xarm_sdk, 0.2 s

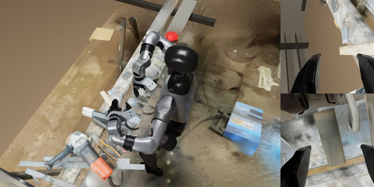R 164 35 68, -10 9 -99, 24 97 6, 57. L 223 185 133, 37 -82 -43, -34 31 -89, 41. Camera -124 682 1101, 23 -51 -83, -91 -41 0
right.set_servo_cartesian([164.1, 34.8, 68.2, 176.4, -6.8, 166.4])
right.set_gripper_position(597)
left.set_servo_cartesian([222.7, 185.0, 133.3, -116.0, -9.5, -150.9])
left.set_gripper_position(430)

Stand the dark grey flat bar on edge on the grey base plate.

right.set_servo_cartesian([165.3, 35.4, 68.4, 178.5, -5.4, 173.8])
right.set_gripper_position(587)
left.set_servo_cartesian([218.6, 183.0, 129.3, -117.8, -5.2, -155.2])
left.set_gripper_position(424)
